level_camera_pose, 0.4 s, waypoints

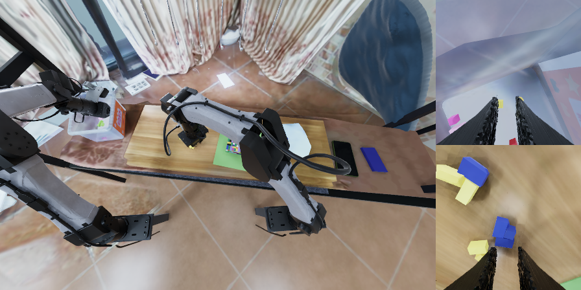R -83 537 245, 2 100 -3, 75 0 66, 24. L -508 541 406, 10 89 45, 98 -1 -21, 20. Camera 555, 1 92 40, 100 -2 0
R479634311502600497575500566024 L373635351510589545598499479020

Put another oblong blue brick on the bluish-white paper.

R478635313500600500575500566023 L373635351511589545597499478021
